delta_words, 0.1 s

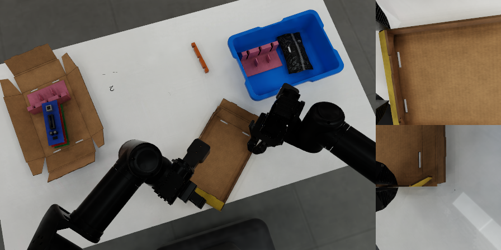R 201 987 169, -16 95 -27, 86 0 -51, 3. L -8 1006 37, 12 99 -11, 81 -16 -57, 94. Camera 1024, 0 97 24, 100 0 0

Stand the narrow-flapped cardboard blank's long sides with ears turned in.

R left 2 up 1 away 1 tipaway 0 close 3 L left 4 up 3 away 6 tipnear 6 ccw 19 tipleft 3 close 2
